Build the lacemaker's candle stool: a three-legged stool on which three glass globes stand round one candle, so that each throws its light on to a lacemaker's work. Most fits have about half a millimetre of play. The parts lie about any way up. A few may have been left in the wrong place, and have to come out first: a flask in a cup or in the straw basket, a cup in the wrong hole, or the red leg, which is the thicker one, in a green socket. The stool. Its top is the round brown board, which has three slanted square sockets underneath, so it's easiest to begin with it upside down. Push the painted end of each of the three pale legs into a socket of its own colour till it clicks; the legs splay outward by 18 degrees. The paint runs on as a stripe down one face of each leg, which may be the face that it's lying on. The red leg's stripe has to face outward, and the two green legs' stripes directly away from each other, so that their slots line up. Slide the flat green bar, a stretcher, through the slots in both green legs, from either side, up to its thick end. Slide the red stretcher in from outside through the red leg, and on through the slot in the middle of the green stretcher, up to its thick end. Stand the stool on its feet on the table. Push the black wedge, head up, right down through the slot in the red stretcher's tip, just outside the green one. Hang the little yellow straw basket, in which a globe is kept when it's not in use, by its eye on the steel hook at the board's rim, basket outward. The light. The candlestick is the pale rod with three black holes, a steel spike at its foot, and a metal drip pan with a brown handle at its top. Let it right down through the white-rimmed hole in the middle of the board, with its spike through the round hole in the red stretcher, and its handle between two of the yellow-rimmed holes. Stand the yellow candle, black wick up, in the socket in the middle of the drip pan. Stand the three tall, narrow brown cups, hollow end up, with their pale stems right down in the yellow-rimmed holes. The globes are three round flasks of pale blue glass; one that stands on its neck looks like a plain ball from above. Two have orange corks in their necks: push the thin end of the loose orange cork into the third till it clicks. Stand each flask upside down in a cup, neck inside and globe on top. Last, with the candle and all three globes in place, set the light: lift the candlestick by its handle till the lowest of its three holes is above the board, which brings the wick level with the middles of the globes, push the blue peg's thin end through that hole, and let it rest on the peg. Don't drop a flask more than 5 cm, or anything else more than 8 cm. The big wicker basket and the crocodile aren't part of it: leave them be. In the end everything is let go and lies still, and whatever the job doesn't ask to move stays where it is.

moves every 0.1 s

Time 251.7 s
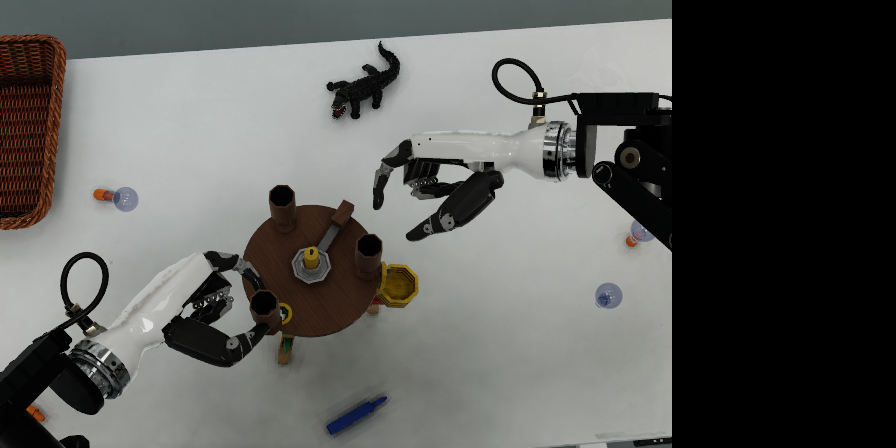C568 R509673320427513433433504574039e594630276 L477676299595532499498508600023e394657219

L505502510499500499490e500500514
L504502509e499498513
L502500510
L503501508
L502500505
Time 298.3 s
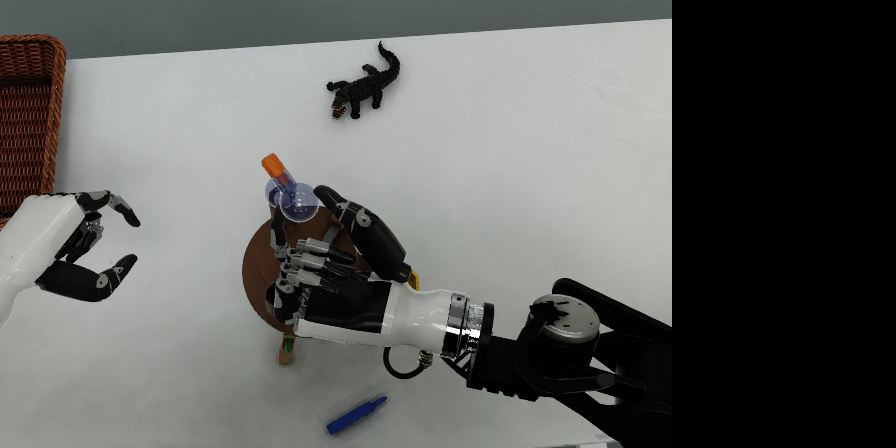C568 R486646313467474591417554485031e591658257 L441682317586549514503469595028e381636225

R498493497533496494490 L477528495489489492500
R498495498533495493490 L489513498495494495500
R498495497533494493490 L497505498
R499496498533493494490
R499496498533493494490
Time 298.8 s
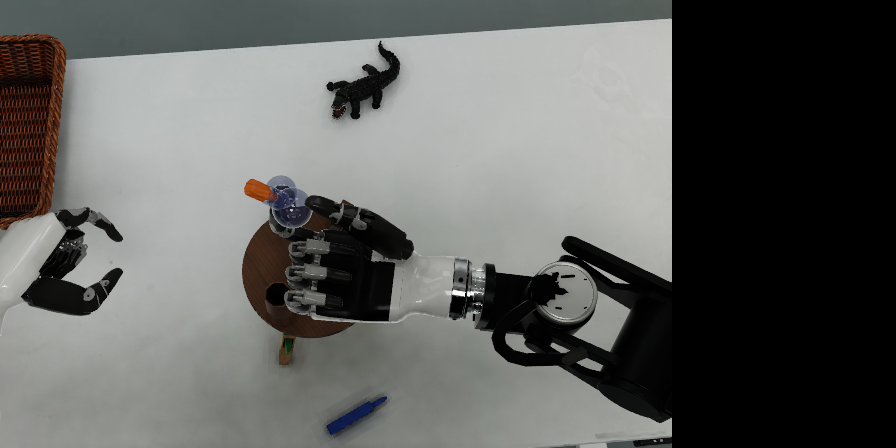C568 R485643311453431555424563515031e591653264 L437687316587545517494476597028e381638223

R498497498533493494490
R497498498533491494490
R497499498532491493490
R498498499532491493490
R498499498532490492490e491476524
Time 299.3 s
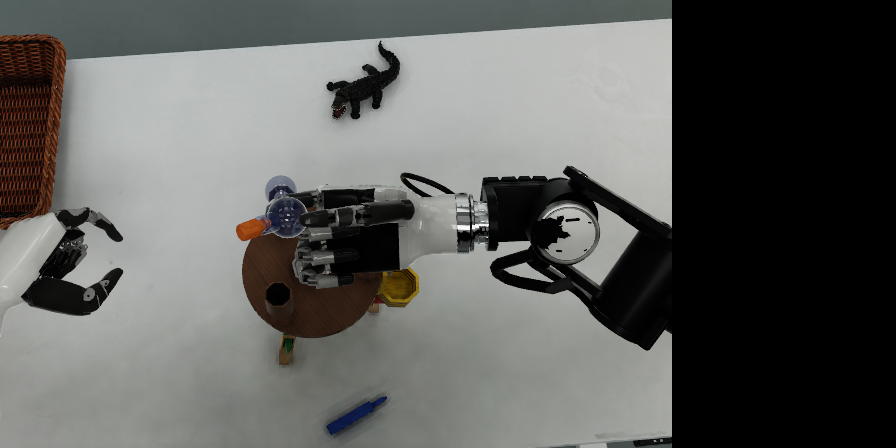C568 R484643309439421498427556539031e586646273 L437687316588545517494476597028e381638223

R497500498532490492490e490473524
R498500499533490492490
R497500499533490491490
R497501498532490491490
R497500498532490491490
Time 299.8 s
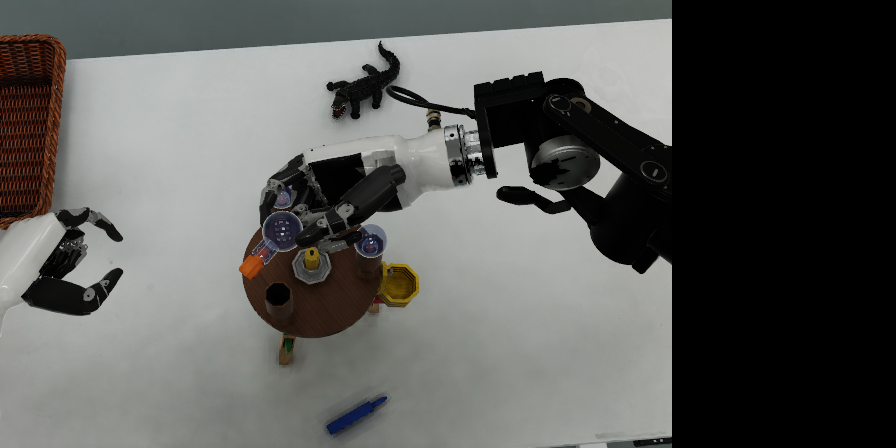C568 R483645307433451444426539554031e581635282 L437687316588545517494476597028e381638223

R497502498531490490490
R497501498531490490490
R497503497531490489490
R496504495531490489490e497474508
R496504495531491489490e498472506
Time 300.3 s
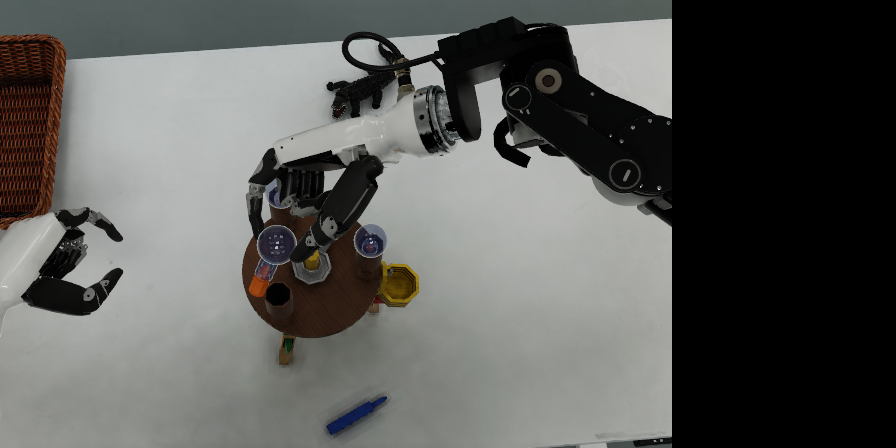C568 R481649305441506419422522559031e578625287 L437687316588545517494476597028e381638223

R498505497532491487490
R498507496532492487490
R497509495531493487490
R498510494531493487490
R497511495532493486490
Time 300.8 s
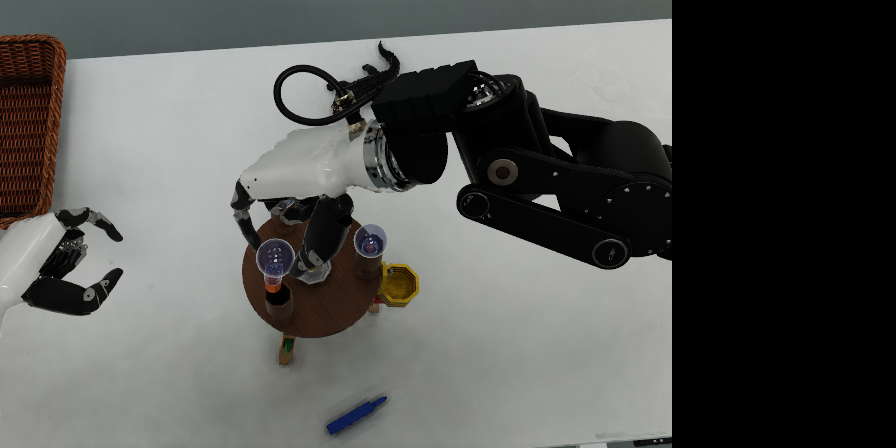C568 R481655304461564434418508557031e576615289 L437687316588545517494475597028e381638223

R497514494527494488490e489480503
R497517494522495490490e489483503
R499515497514497494490
R498512496506498498490
R500508500
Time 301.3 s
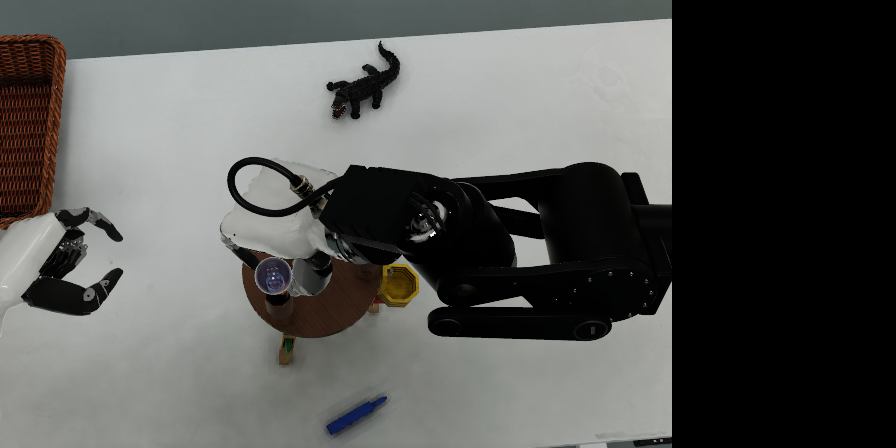C568 R480662302473584454416503554031e572610290 L437687316588545517494476597028e381638223

R500503499e499495500
Re500494500
R501499501
hold
hold
R500501502
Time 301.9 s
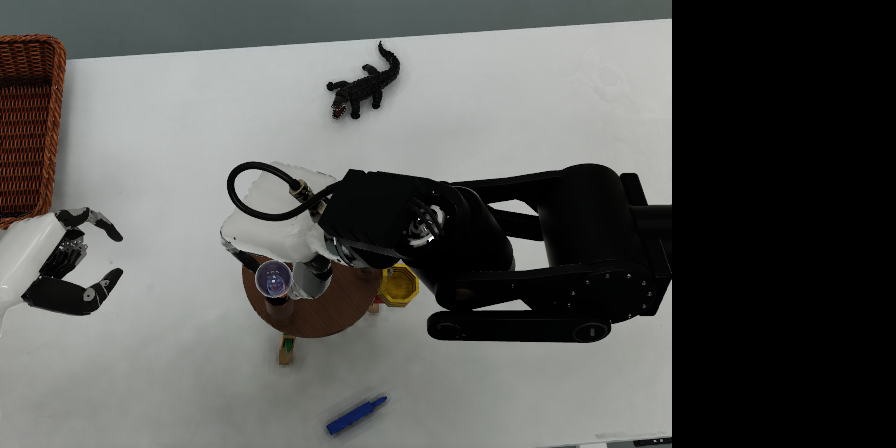C568 R480662302473584454416503554031e572609290 L437687316588545517494476597028e381638223

R500501502
R500504502
R500507501e499494500
R500511500e498494500
R500511502
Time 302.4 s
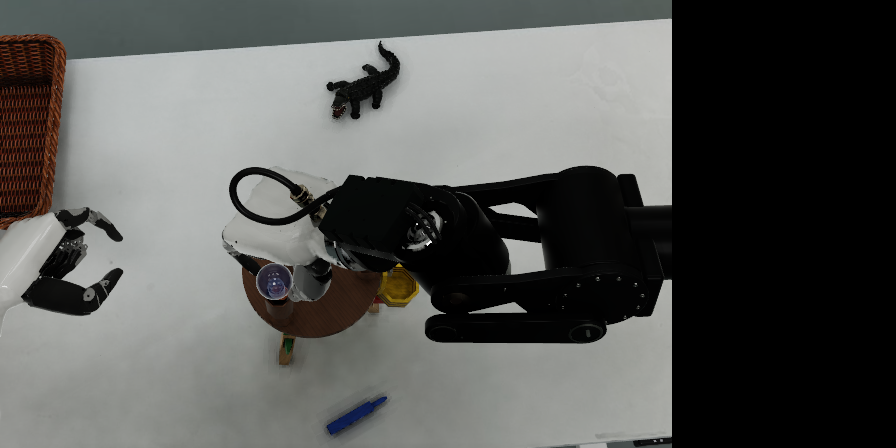C568 R480666302473584454416503554031e571608290 L437687316588545517494476597028e381638223

R500512501
R500512500
R500510500
R500508500e498496500
R500506500e497493500
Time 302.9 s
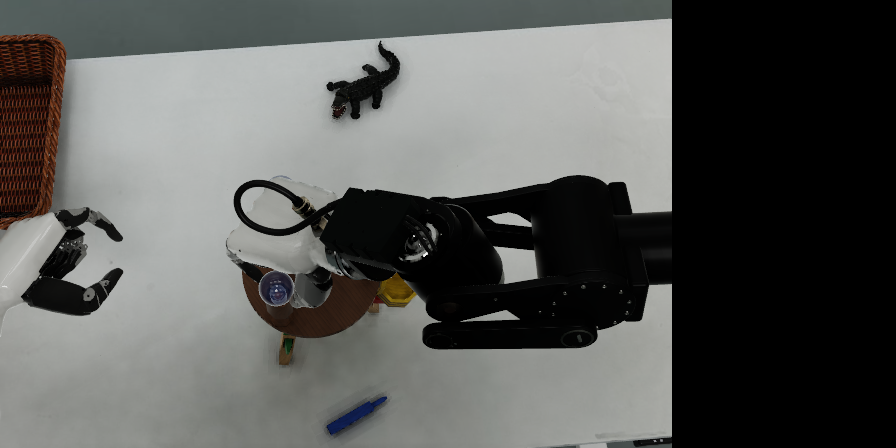C568 R480671302473584453416503554031e571610290 L437687316588545517494476597028e381638223

R500505501
R499506500
R500507500
R500505500
R500502500
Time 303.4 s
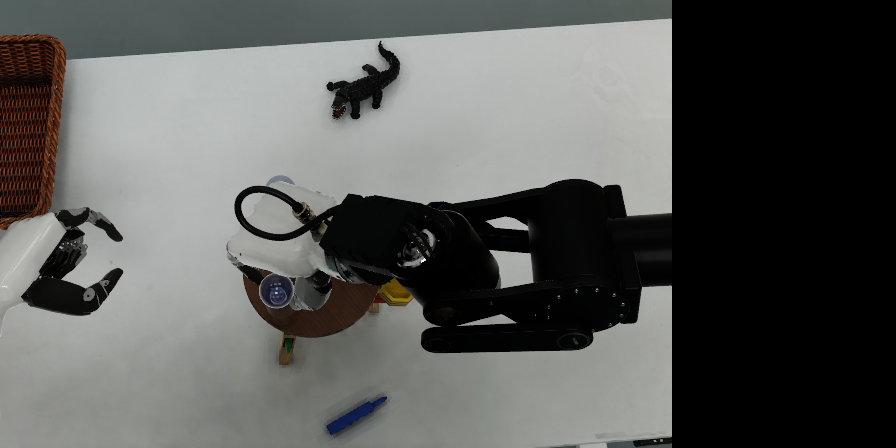C568 R479673302473584454416503554031e570610290 L437687316588545517494475597028e381638223

hold
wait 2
R500501500501500500514
R501500500
R501500499500500500521
R502500500500500500514
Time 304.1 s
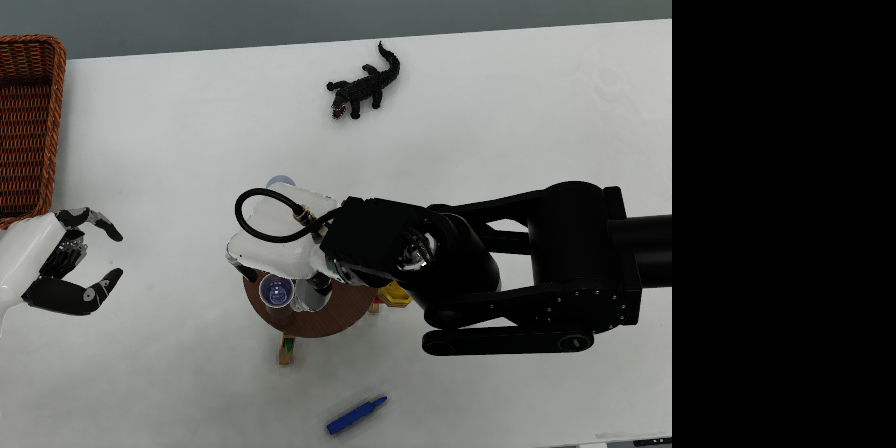C568 R480673302473585454416502554043e570609290 L437687316588545517494475597028e381638223

R502498500500500500507
R501497500e499489499
R501488500e499483499
R501479501
R509477494500500502500
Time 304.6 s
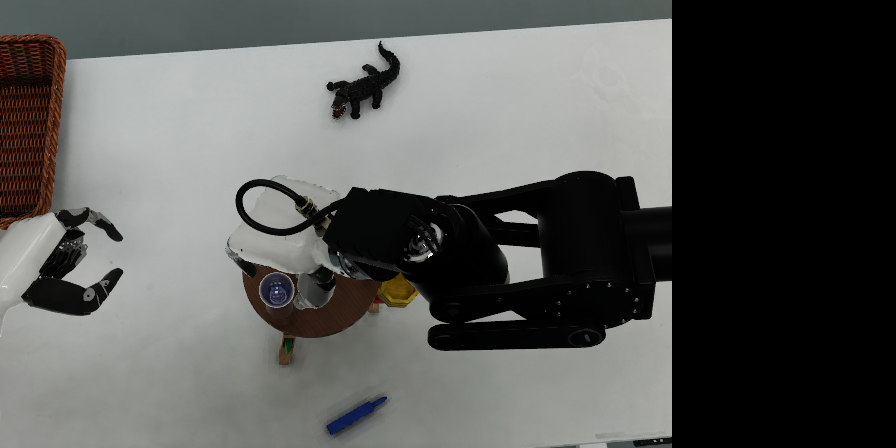C568 R481668301473584453416502554045e573605289 L437687316588545517494475597028e381638223

R518479488498500503500
R532494480497502506493
R541508472496503508493
R543529470494508509489e548516477
R538539473494511510491e541524476
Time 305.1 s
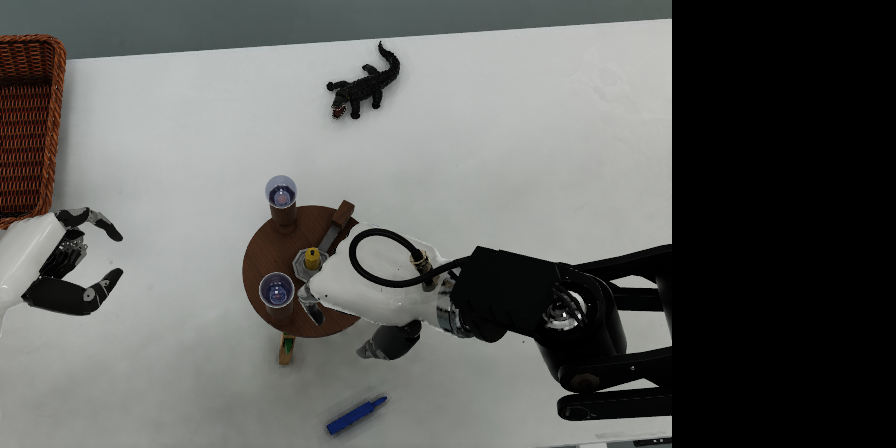C568 R497672289458577451420493559036e591609281 L437687316588545517494475597028e381638223

R529551477494514506493
R520558483494518504500
R510563485494517502500
R505565488494517499500
R499563491495515497500
